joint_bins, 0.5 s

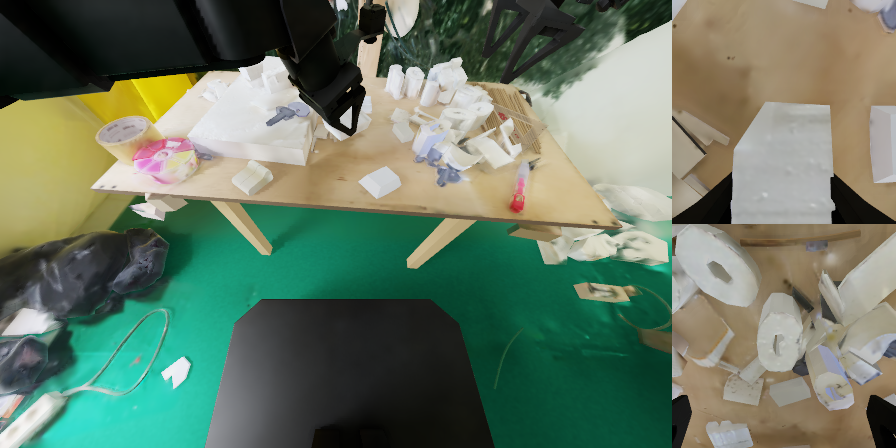R joints -117 37 123 -65 71 -63 -75, 618 -250 138, 1 11 -99, -99 10 1, 99. L joints 94 -30 -89 110 93 25 -66, 544 15 79, 25 -36 -90, -83 -56 0, 48. Torso joints 300. Base. Camera 220 26 277, 50 0 -87, 0 -100 0

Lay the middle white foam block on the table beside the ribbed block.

128 128 128 128 128 128 128 252 111 132 118 131 112 133 139 110 128 128 128 128
